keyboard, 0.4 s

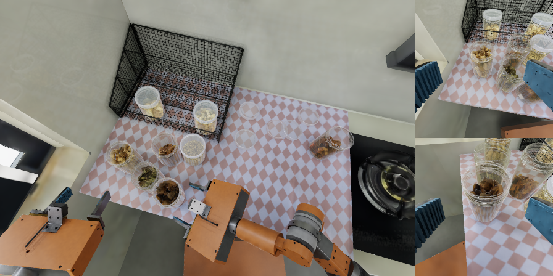R -49 546 38, -70 64 32, 41 0 91, 88. L -282 473 48, 7 57 82, 100 -1 -8, 87. Camera 704, 1 92 39, 100 -1 0

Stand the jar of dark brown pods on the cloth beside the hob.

R> a31 f28 w17
